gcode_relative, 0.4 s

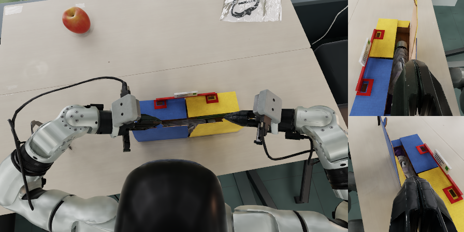R 226 -129 201, 20 86 -48, 97 -24 -4, 0. L 213 44 204, 14 -89 -44, -99 -17 2, 0. Camera 76 3 671, 31 0 -95, 0 -100 0

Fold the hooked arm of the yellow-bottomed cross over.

T1 G91 G1 X0.1 Y-0.2 Z0.7
